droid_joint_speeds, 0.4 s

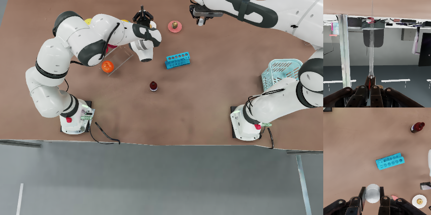R joints 42 -10 -1 -114 1 103 -139, 373 -184 395, 1 1 -100, -2 100 1, 28. L joints -61 40 12 -112 118 107 19, 628 137 182, 99 14 7, -13 99 -4, 4. Camera -280 -21 1177, 26 1 -96, 4 -100 0

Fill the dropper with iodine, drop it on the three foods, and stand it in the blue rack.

[0.00, 0.00, 0.00, 0.00, 0.00, 0.00, 0.00, 1.00, 0.04, -0.01, -0.04, 0.10, -0.61, -0.26, 0.30, 1.00]
